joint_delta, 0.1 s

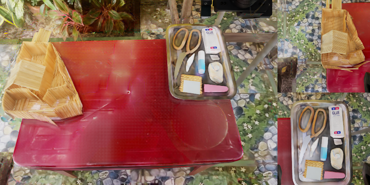R joints 16 106 108 -68 8 17, 423 -212 230, 42 -2 -91, -4 -100 0, 98. L joints 14 77 98 -83 6 12, 277 360 318, 47 1 -88, 1 -100 -1, 98. Camera 45 1 568, 45 -1 -89, -2 -100 0

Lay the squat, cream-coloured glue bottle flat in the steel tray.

R500500500500500500501
